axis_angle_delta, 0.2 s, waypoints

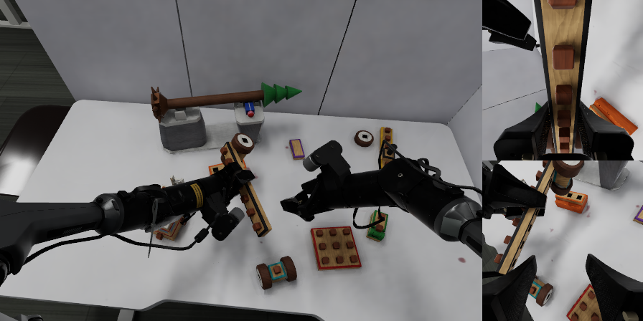R 313 -91 160, 25 62 -75, 73 -63 -28, 64. L 344 20 145, 60 -64 -48, -21 45 -87, 31. Camera 13 -10 697, 57 6 -82, 11 -99 0

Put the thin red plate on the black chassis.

right position: -2.4 -2.1 -1.3; rotation: -0.80 -0.37 0.48 4.2; gripper: 10.0
left position: 1.3 -0.6 0.2; rotation: 0.98 0.14 0.15 7.1; gripper: 0.0
